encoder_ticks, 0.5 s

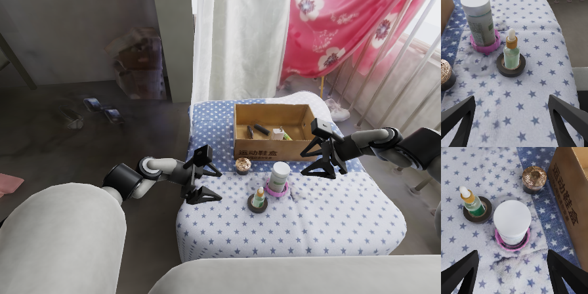R joints 13 66 12 -134 21 28 -65, 451 -181 140, 18 69 -71, 97 -24 0, 64. L joints 12 49 -7 -129 8 12 -70, 407 61 100, -2 -86 -50, -100 2 0, 74. Torso joints 317. Base. Camera 65 62 597, 70 -2 -71, -2 -100 1
2201,2797,2189,519,2282,2362,1314,64,2188,2609,1971,579,2141,2188,1249,74,317,0,0,2048

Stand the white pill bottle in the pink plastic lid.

done
